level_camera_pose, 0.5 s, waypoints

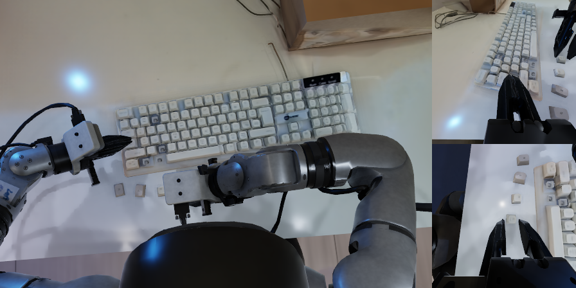R -50 675 38, -55 83 -10, -16 2 99, 23. L -163 660 129, 80 50 34, 38 2 -92, 0. Camera 689, 0 98 19, 100 0 0
R488669260445583490484502599023 L459665282580550534538502408000

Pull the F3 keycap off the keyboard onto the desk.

R486664262444582489484502599024 L458667281579552533539499408000
